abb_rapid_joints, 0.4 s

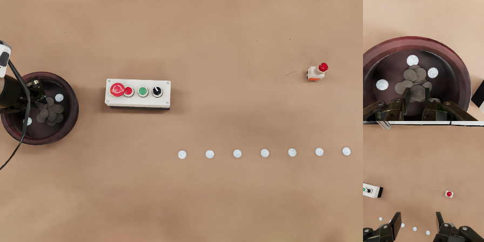R joints -1 -16 -4 -118 19 112 -21, 527 -490 426, 23 28 -93, 24 -94 -23, 58. L joints -17 12 -13 -137 -13 154 -47, 460 256 88, 4 -19 -98, 50 -85 18, 27. Camera 267 -113 892, 18 -2 -98, 2 -100 2
T_ROB_R: MoveAbsJ [-1.1,-15.8,-3.5,-117.8,18.7,112.4,-21.0], vmax, fine, tool0;
T_ROB_R: g_MoveTo 57.7;
T_ROB_L: MoveAbsJ [-17.2,11.8,-12.7,-136.8,-13.0,153.6,-46.6], vmax, fine, tool0;
T_ROB_L: g_MoveTo 26.6;

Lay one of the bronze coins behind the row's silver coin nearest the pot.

T_ROB_R: MoveAbsJ [5.7,-24.9,-7.7,-135.8,37.1,124.9,-43.9], vmax, fine, tool0;
T_ROB_L: MoveAbsJ [-15.2,1.8,-15.2,-139.7,-34.0,150.2,-21.3], vmax, fine, tool0;
T_ROB_L: g_MoveTo 0.0;
